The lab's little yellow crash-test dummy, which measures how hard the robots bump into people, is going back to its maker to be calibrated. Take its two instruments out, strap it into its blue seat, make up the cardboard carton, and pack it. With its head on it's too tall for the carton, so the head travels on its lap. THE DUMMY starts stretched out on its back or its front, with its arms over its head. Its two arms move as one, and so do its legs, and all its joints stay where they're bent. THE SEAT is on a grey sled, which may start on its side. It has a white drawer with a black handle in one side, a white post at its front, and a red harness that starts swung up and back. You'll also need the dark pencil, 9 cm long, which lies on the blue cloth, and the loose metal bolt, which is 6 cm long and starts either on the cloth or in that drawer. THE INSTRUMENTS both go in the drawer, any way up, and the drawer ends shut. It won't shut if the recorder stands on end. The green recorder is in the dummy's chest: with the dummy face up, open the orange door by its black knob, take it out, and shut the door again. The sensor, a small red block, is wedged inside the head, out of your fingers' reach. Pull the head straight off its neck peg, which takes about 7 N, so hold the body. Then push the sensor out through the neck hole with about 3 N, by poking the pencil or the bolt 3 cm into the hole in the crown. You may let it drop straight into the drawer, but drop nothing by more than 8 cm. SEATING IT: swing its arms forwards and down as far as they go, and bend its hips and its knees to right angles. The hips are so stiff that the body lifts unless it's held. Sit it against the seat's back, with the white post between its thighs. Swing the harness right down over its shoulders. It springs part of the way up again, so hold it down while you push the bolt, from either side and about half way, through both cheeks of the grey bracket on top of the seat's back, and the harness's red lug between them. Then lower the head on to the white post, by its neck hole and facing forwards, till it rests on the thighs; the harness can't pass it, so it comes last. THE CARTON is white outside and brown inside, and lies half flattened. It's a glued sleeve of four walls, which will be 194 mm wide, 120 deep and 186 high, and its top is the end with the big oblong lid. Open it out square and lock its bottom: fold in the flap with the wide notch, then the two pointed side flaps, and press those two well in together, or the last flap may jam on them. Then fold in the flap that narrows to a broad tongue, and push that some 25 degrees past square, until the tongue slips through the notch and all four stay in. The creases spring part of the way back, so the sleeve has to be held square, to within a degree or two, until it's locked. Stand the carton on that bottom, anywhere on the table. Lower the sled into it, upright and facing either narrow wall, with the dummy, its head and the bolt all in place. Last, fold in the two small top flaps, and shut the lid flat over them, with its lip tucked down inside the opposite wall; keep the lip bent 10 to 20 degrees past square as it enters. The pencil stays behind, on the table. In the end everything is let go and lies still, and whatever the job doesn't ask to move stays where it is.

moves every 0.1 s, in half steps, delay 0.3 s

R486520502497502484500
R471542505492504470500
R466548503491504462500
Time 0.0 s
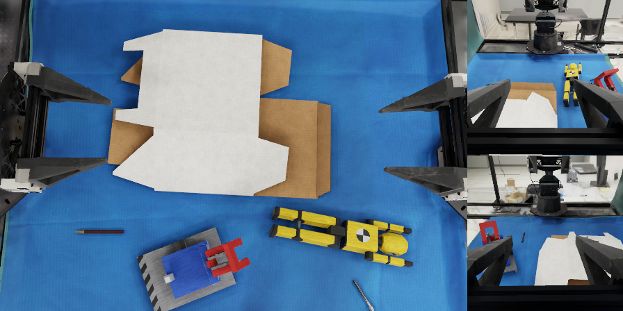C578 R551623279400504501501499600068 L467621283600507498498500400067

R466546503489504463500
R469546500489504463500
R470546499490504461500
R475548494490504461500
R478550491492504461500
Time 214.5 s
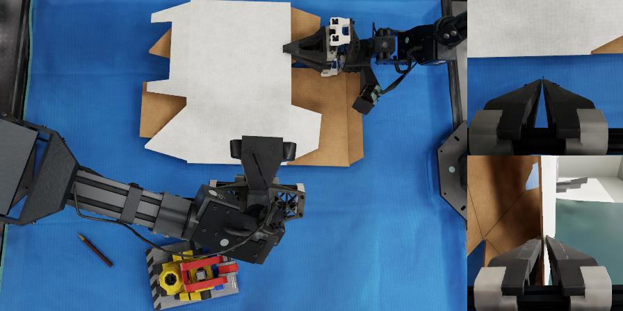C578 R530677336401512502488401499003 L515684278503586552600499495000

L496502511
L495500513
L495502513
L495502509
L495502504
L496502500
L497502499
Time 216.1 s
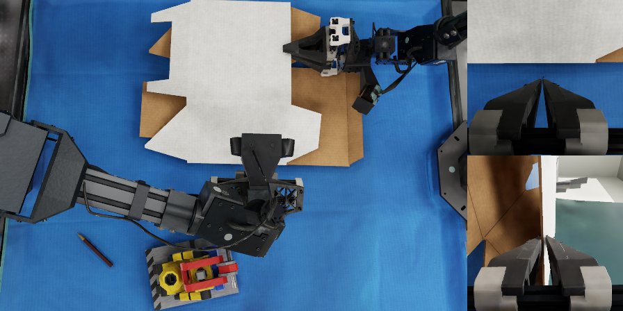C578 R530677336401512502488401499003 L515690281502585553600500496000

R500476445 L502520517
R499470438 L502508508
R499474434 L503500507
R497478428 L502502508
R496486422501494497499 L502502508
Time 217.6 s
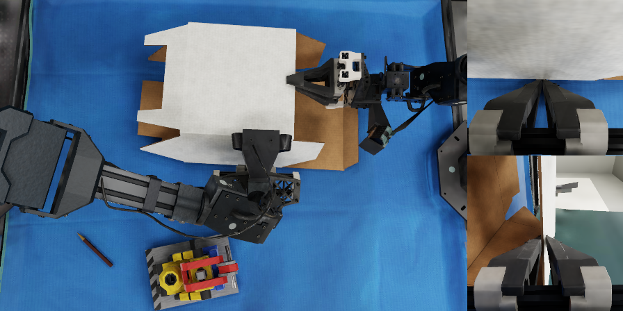C578 R529666316401509505491400499003 L515698285502585553600500496000

R501512462501494497499 L500502504
R501516462500494496499 L500502504
R500516464500494496499 L500502504
R502516468500494496499 L501502506
R503516474500492496499 L500500504
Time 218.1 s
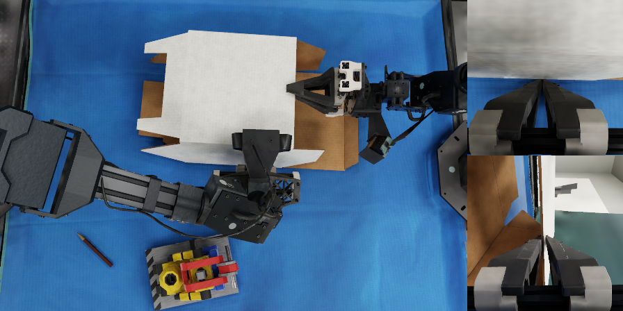C578 R529666312401509506491400499003 L515698285502585553600500496000

R503516479499494494499 L501500506
R503516479499494494499 L500502504
R503518479499494494499 L500502504
R504516480499494494499 L500502504
R504514485500494496499 L499502507
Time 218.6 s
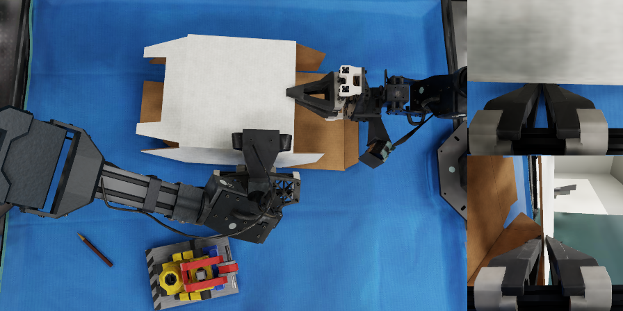C578 R529666310400508505492400499003 L515698285502585553600500496000

R504512489 L498502505
R503510496 L500502504
R502510499 L500502504
R502510499 L500502504
R502508499
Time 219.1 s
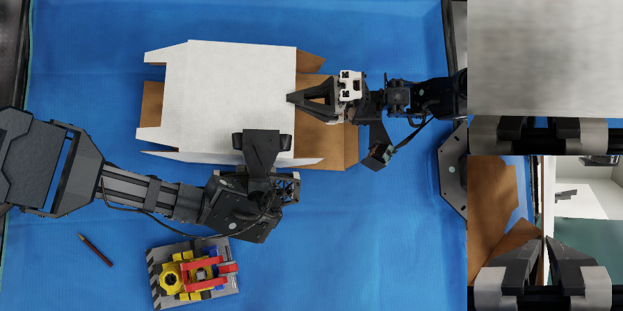C578 R529667308400509502491400498003 L515698285502585553600500496000

R503510505 L500502504
R503510512 L501502506
R502510513 L500500504
R503510516 L500502504
R502508517 L499474494
R501508515 L498446483
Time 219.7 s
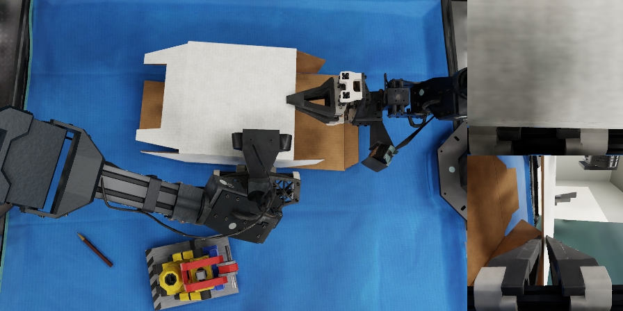C578 R529667308400509501491400498003 L515698285502585553600500496000

R501508515 L500430478499502498500
R502508514498504496499 L507408463496514495514
R502508514500504496499 L505398451492526493513
R502508514500506496499 L501404442492528493510
R501508515498506496499 L493408444491536495514
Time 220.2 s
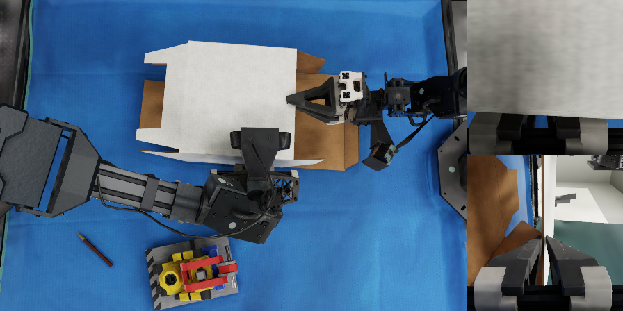C578 R529667308400509500491400498003 L514692285500585553600502496003

R501508515 L487406446488542499514
R502508514 L492424460490532498508
R502508514 L490428474490534498514
R502508514 L487426482490540498513
R502510514 L485418496488546497521
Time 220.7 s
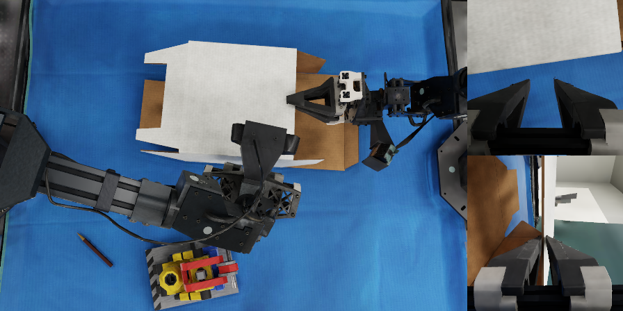C578 R529667308400509500491400498003 L513675278512588546597500474026

R502508514 L485420510488546497515
R502508514 L482428522488544497521
R502510514 L479436526489544496514
R502508514 L476444529491546495508
R502508514 L475450530491546495500
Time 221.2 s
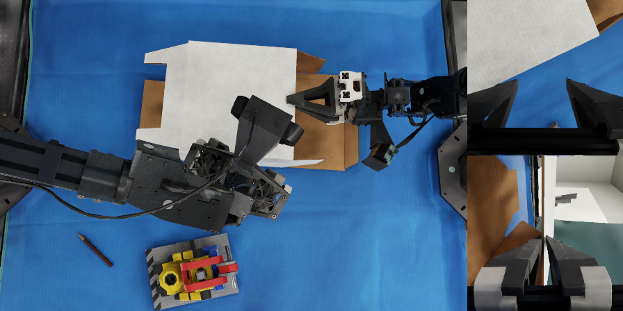C578 R529667308400509500491400498003 L509662281523591534583500445058

R502508514 L471458532490546494500
R502508514 L468464531492546493500
R502508514 L465470528493546490500
R502510514 L463474525493546490500
R502508514 L460482519494544487500
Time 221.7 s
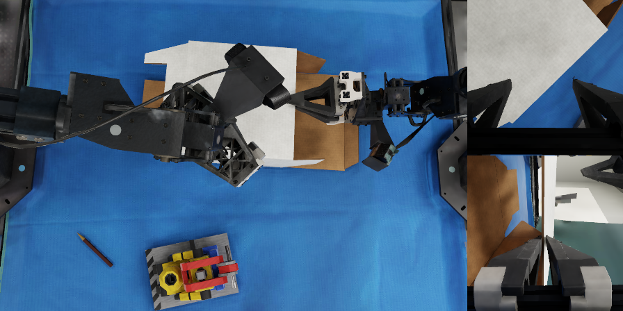C578 R529667308400509500491400498003 L503654292532592520560497420065

R502508514 L456490515497544488500
R502508514 L454494507496544487500
R502510514 L453500500498544486500
R502508514 L452508492497542484500
R502508514 L453512485497542484500
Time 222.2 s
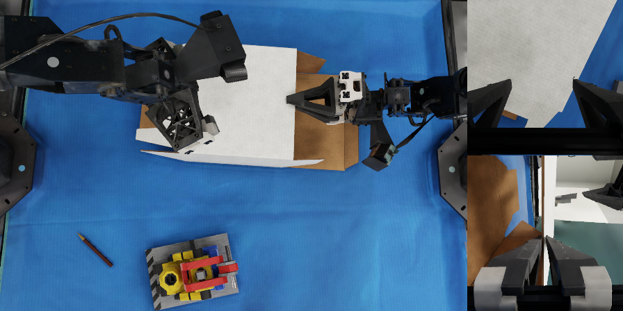C578 R529667308400509500491400498003 L492652300542591506528494404065

R502510514 L454518478497542484500
R502508514 L453522472497542484500
R502508514 L454526464496540482500
R502508514 L457526461496538482500
R502510514 L474518468497524488500
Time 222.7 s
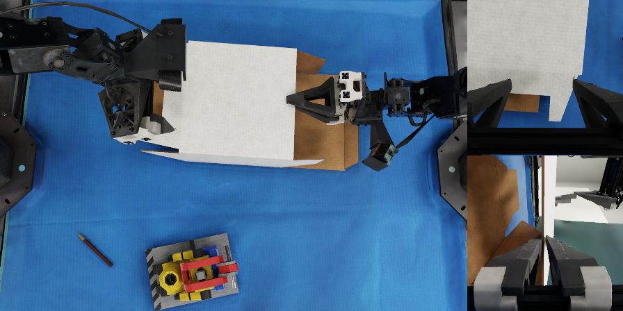C578 R529667308400509500491400498003 L480656299549587492493494400065

R502508514 L478516468497522488500
R502510514 L482518467497524488500
R502510514 L481516469497522488500
R502508513 L489512477498516492500
R502508514 L491510478498514492500
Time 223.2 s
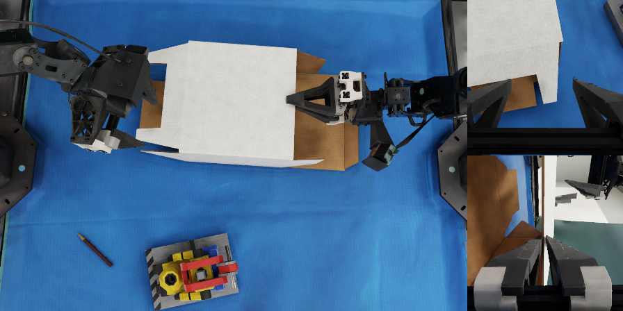C578 R529667308400509500491400498003 L471660294554582480470497405065

R502508514 L493510477498514492500
R502508514 L493508477497512493500
R501508515 L494508478497512495500
R502510514 L496508478499512494500
R502510514 L494508478497514495500
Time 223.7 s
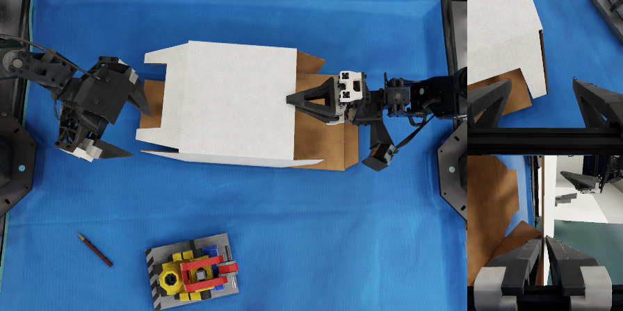C578 R529667308400509500491400498003 L468663291556579475459500409065

R502508514 L495508480497512495500
R502508514 L500504487496506497500
R502508514 L503502488
R502510514 L505500487
R502508514 L504502489
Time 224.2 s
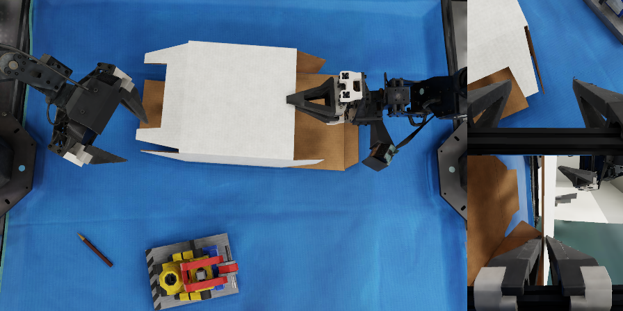C578 R529667308400509500491400498003 L466664289557578472453503412065

R502510514 L503502488
R502508514 L506500488
R502510514 L504502489
R502508514 L502502490
R502510514 L502500495
R501508515
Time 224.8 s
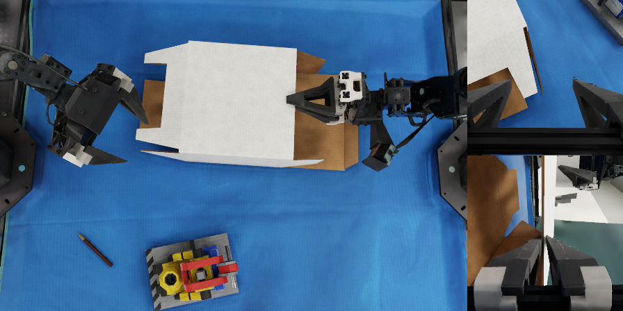C578 R529667308400509500491400498003 L466664289557577471453502412065

R502510514
R502508514
R503508521 L507502492
R503508530 L513504485
R504510527 L514532487
R503508525 L511558495
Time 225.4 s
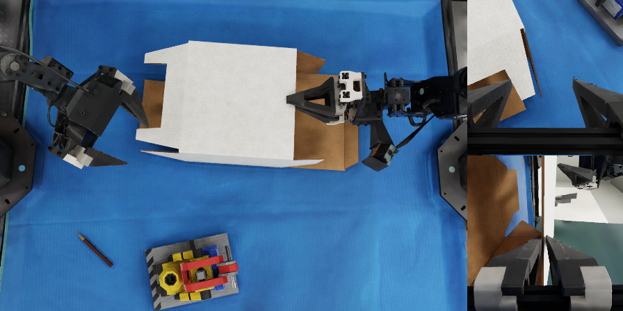C578 R529667308400509500491400498003 L467665288556577470452501412065

R502508523501506497499 L520574499
R504510522 L530574499
R501508521 L549562496
R503510521 L563550496
R503508521499506498499 L529534506497486493500
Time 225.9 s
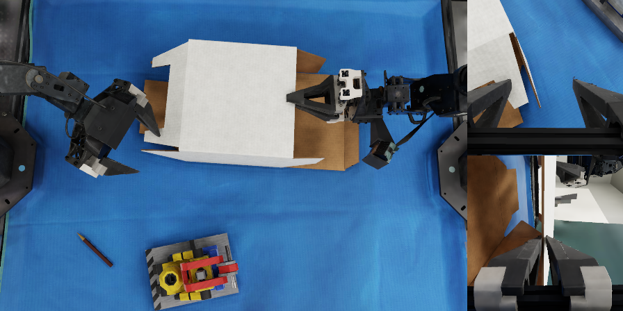C578 R529667308400509500491400498003 L471676286557577470451502413065

R503508521499506498499 L489524514492472484500
R502508523499506498499 L477532535491472486500
R501508521499506498499 L486542553492474493500
R503508521501506497499 L499528572494484496500
R503508521500506496499 L505512580495490498500
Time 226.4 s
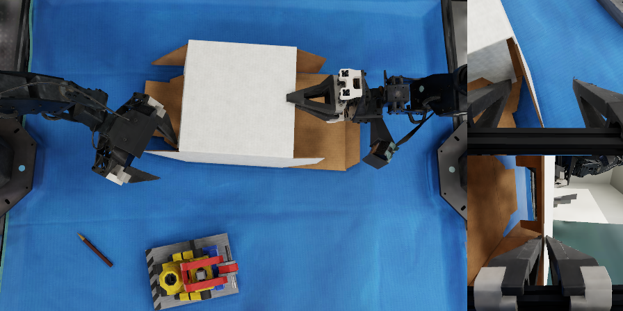C578 R529667308400509500491400498003 L475685287563573473457503410065

R503508521500506496499 L507498561496496497500
R501508521499506498499 L522496556496494491500
R503508521499506498499 L537494558496494487500
R502508519499506498499 L532492553497494488500
R502510519501506497499 L548490548495488480500
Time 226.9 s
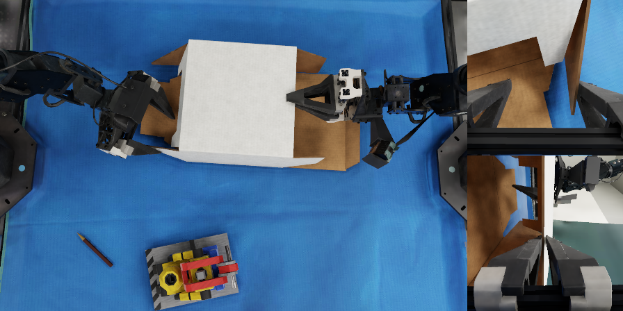C578 R529667308400509500491400498003 L476690300566571475464501407065

R501508511 L568486545492486470500
R500508509 L558486537492486475500
R500508509 L533486526495490485500
R500508509 L516486519498494492500
R500508509 L482476522503498501500
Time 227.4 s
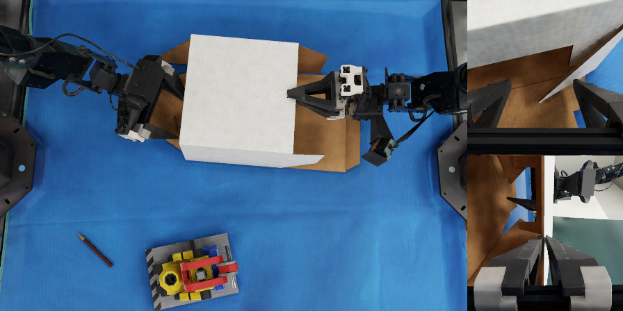C578 R529667310400509502491400498003 L484691306574563475468501405066

R500508509 L453462527503502507500
R500508509 L439458530507504510500
R500508509 L428460526506506513500
R500508509 L424462521508508516500
R500508509 L427464520507508514500
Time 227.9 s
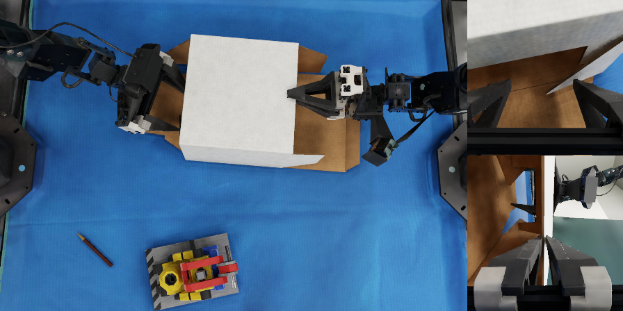C578 R529667310400509502491400498003 L481687311573564476469500405066

R500508509 L449472542506506508500
R500508509 L471482565504504505500
R500508509 L486484573
R500508509 L500496578502496499500
R500508509 L510510580499490498500
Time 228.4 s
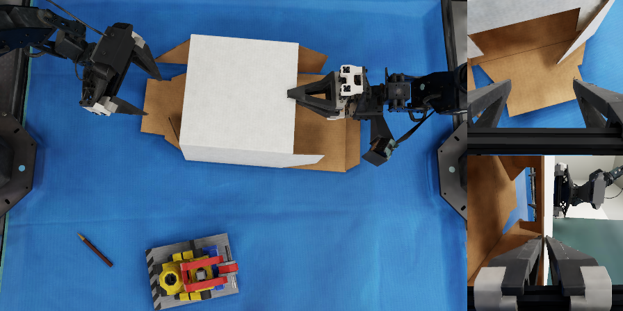C578 R529667310400509502491400498003 L469682318566571475464501407066

R500508509 L511510564498490496500
R500508509 L519528544499484494500
R500510509 L526546532499474489500
R500508509 L521538521498478492500
R500508509 L503520479498488496500
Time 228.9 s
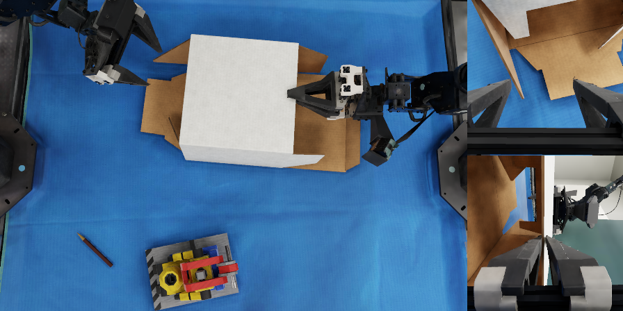C578 R529667310400509502491400498003 L470685331568570478469500405066

R500508509 L489504441
R502510508 L488496443
R500508509 L501490437
R500508509 L511490430500498496500
R500508509 L512492437
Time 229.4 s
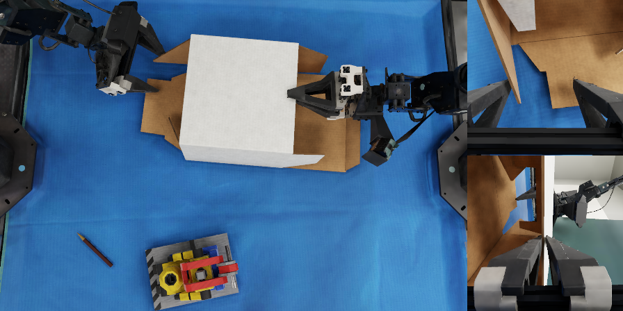C578 R529667310400509502491400498003 L471691327571568485478501402066

R500508509 L518492436497502490500
R500508509 L524492435498500486500
R500508509 L545492445497500484500
R500508509 L560494460494502487500
R500508509 L567496477495502489500
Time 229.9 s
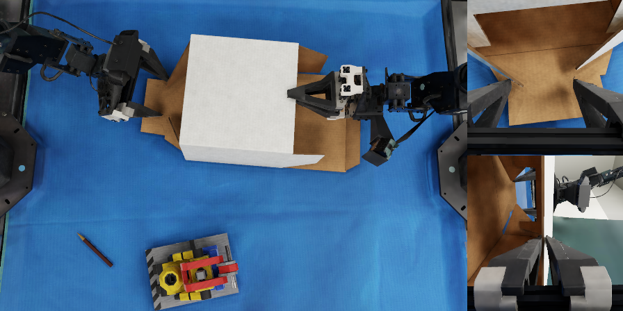C578 R529667310400509502491400498003 L475691315575565486480502402066

R500508509 L576492488498502487500
R500508509 L524488495500502491500
R500508509 L469486500501502497500
R500508509 L445486502
R500510509 L432484511502504499500
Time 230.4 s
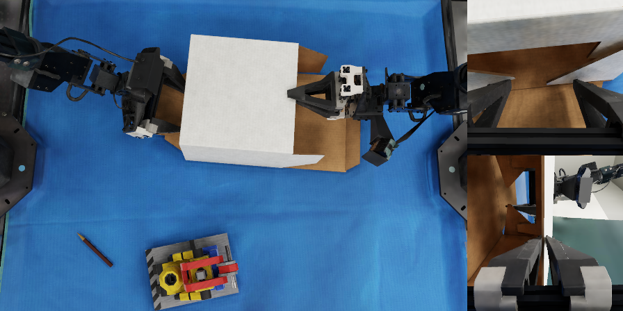C578 R529667310400509502491400498003 L486692310578560484479500402066

R500508509 L423486511503510501500
R500508509 L437486508501510502500
R500508509 L453488505501512502481
R500508509 L462490500500516500481
R500508509 L462492500500516500474
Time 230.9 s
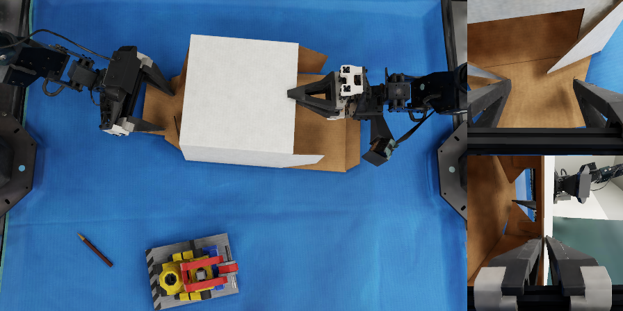C578 R529667310400509502491400498003 L473691311576562481474501403066

R500508509 L461492503500516500483
R501510511 L462490505501516502475
R500508509 L465490506501516502483
R500508509 L472490507500512500491
R500506509 L479490508502510499482
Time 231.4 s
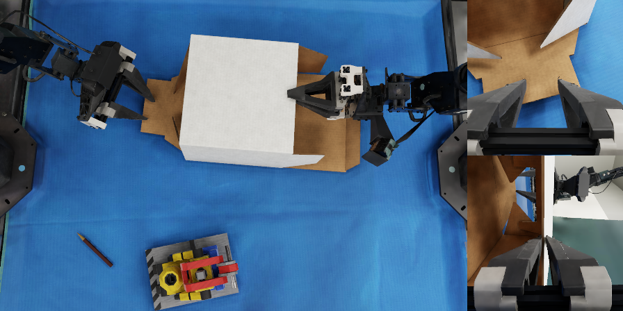C578 R529667310400509502491400498003 L465691311571564472462501407025

R500510509 L481490507502508499483
R500508509 L482490509502508499495
R501508511 L482490509500508500500
R500508509 L483490510499508498500
R500510509 L487490506
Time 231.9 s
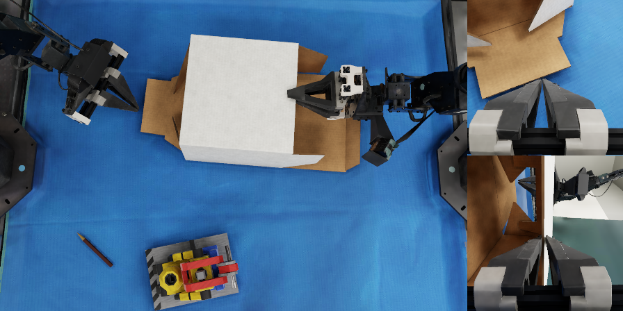C578 R529667310400509502491400498003 L460691312567566466454501411000

R500510509 L492492506
R500508509 L496494506
R500510509 L498494505
R500508509 L500494504
R500508509 L499494503
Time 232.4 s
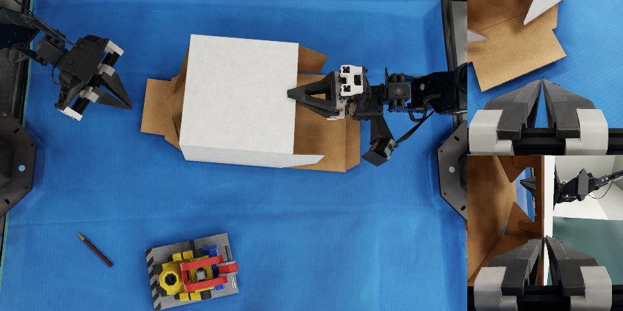C578 R529667310400509502491400498003 L458690312566565463451500413000

R500508509 L500494504
R500508509 L500496504
R500508509 L499496503
R500508509
R500508509
R500508509
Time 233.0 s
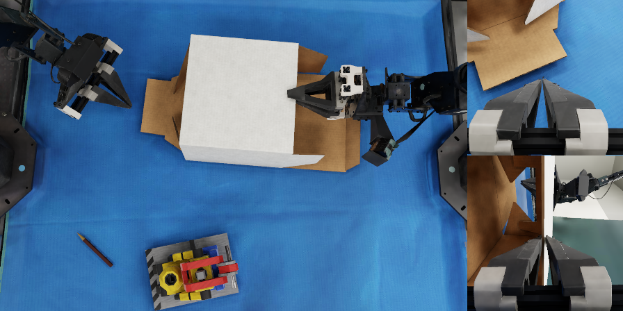C578 R529667310400509502491400498003 L457690313566565463451501413000

R500508509
R501508511 L505526502
R500508509 L512548503500502500500
R501508511 L511542504
R500508509 L508522498
R500510509 L513508496
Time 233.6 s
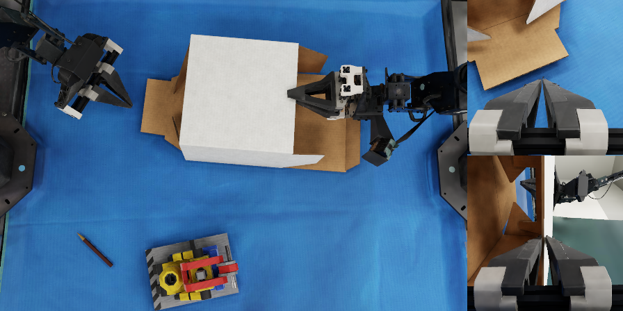C578 R529667310400509502491400498003 L458693314567565463451501413000

R500508509 L521506492
R500508509 L527506491
R500508509 L530504492
R500508509 L525490492
R500508509 L522478491
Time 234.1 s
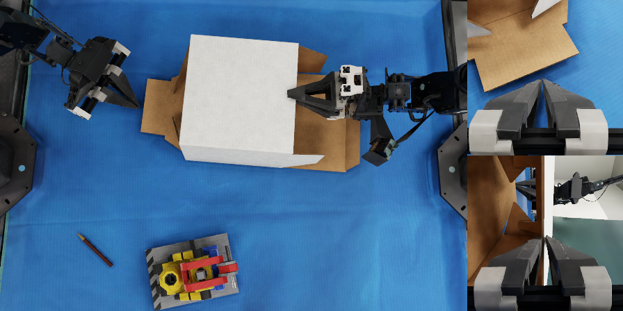C578 R529667310400509502491400498003 L461695314567565463451501413000

R500508509 L530466492
R500508509 L538460491502502495500
R501508511 L547460491503502492500
R500508509 L553460490500500491500
R500510509 L564464489499500489500
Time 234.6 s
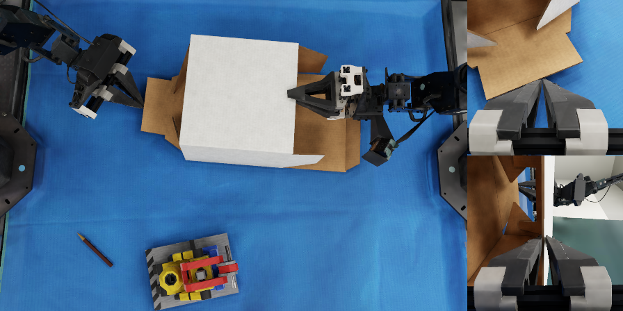C578 R529667310400509502491400498003 L463692314566566464453499412000

R497510508 L574464487498500486500
R497510508 L500500500500500500500
R495510509 L500500500500500500500
R495510509 L513496494
R495510507 L510498493
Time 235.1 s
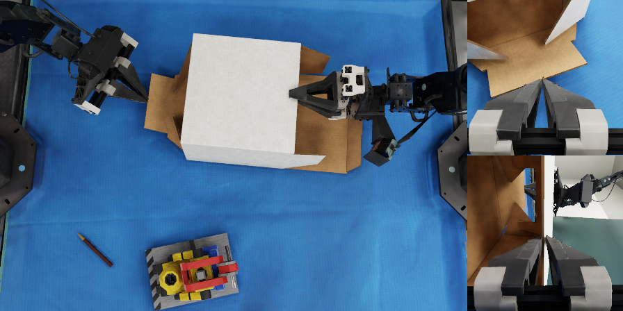C578 R530667310400509502491400498003 L465688315568565466455499410000

R495510509 L505500496
R496510506 L505500496
R496508506 L505500496
R496508506 L505506496502504499500
R496510502 L502510495502508499500
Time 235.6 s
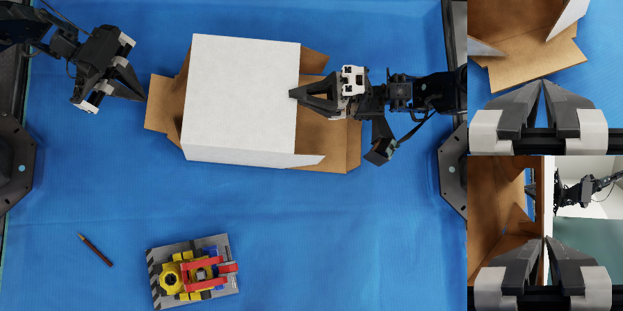C578 R530667310400509502491400498003 L465688315568565466456499410000

R496508500 L499516494502508499500
R496510497 L497518493502510499500
R495510494 L497518493502510499500
R495510494 L498514492500508500500
R496510495 L506512490500508500500
R496510497 L513510489500508500500
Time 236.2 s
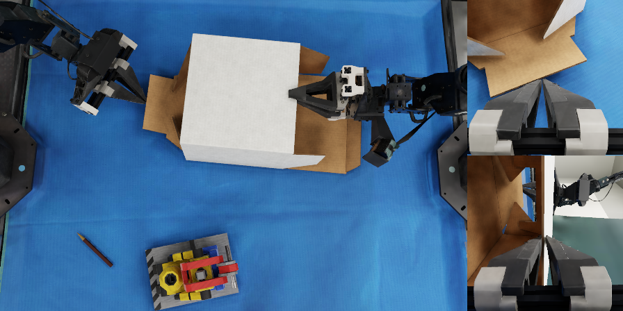C578 R530667310400509503491400498003 L464691315567565464452501412000

R496508497 L521508488501508497500
R500500500500500500499 L500500500500500500500
L500500500
hold
hold
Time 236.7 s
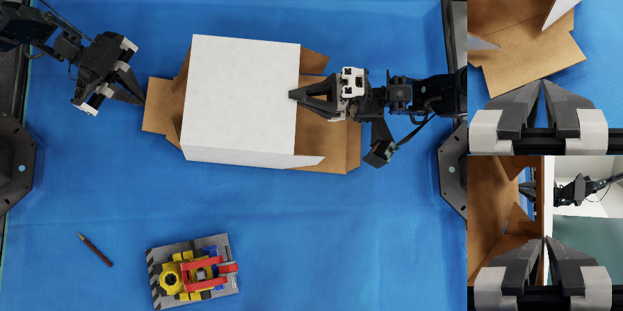C578 R530667310400509503491400498003 L463693315566566463451500413000

R497504499 L492490497499502498515
R499508498 L484480499501506497515
R497506499 L491474500501498497527
R498506501 L500476500500488500517
R498506501 L509480496498484501524
R499506503 L513482494498484501517
R499506503 L523486489500480500522
